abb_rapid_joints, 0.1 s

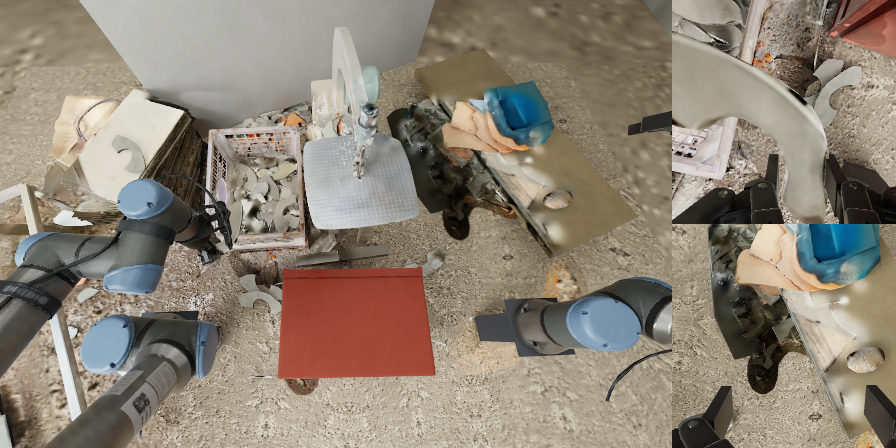R joints -73 -54 -112 -76 82 15, 374 -614 699, 47 -1 -88, -1 -100 0, 88. L joints -96 -59 -142 -67 88 65, 235 383 415, 2 -4 -100, -95 -31 -1, 33. Camera -2 76 1144, 38 -3 -93, -4 -100 2
T_ROB_R: MoveAbsJ [-73.4,-54.2,-112.4,-76.3,82.2,14.8], vmax, fine, tool0;
T_ROB_R: g_MoveTo 87.6;
T_ROB_L: MoveAbsJ [-96.3,-58.9,-142.0,-67.5,87.9,65.0], vmax, fine, tool0;
T_ROB_L: g_MoveTo 32.5;

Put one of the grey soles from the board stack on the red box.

T_ROB_L: MoveAbsJ [-113.7,-60.9,-142.4,-64.4,88.8,43.2], vmax, fine, tool0;
T_ROB_L: g_MoveTo 0.4;
